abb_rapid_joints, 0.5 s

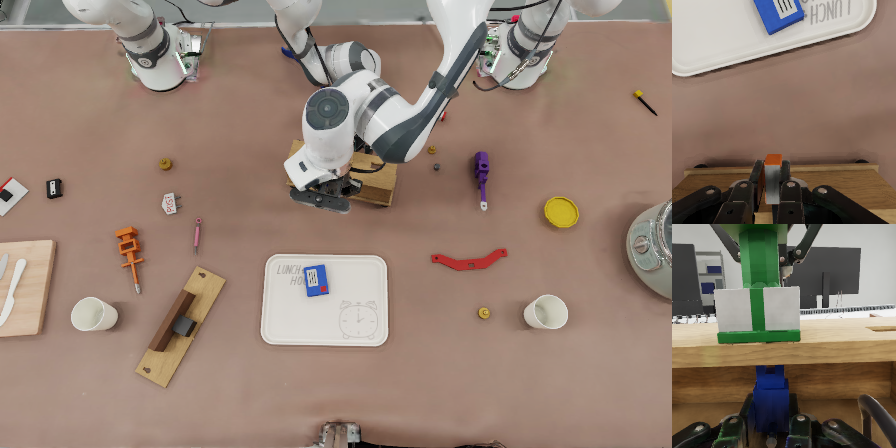R joints 74 55 7 -96 -89 89 153, 359 11 47, 97 -21 -12, -21 -98 0, 26. L joints -52 35 3 -86 -3 121 -34, 459 -9 144, -1 0 -100, -23 -97 0, 13. Camera 852 20 1050, -33 -2 -94, -1 100 -2
T_ROB_R: MoveAbsJ [74.4,54.8,6.6,-95.9,-88.8,89.4,152.9], vmax, fine, tool0;
T_ROB_R: g_MoveTo 25.8;
T_ROB_L: MoveAbsJ [-52.3,35.5,2.9,-85.9,-3.1,121.3,-34.0], vmax, fine, tool0;
T_ROB_L: g_MoveTo 13.3;

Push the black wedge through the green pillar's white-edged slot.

T_ROB_R: MoveAbsJ [74.4,55.1,6.6,-95.3,-88.7,89.3,152.9], vmax, fine, tool0;
T_ROB_R: g_MoveTo 0.0;
T_ROB_L: g_MoveTo 0.0;
